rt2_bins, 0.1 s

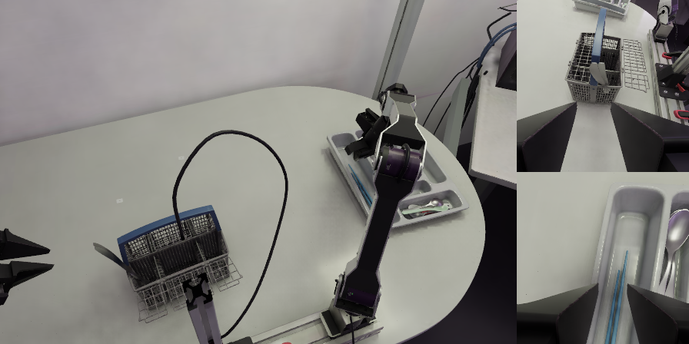R 374 -529 108, 30 8 -95, 9 -99 -5, 31. L 234 251 248, 14 -71 -69, -98 -20 1, 39. Camera -213 -5 867, 62 -23 -75, -34 -94 0

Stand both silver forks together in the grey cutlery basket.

0 130 117 125 125 131 125 166 128 128 128 128 128 128 140
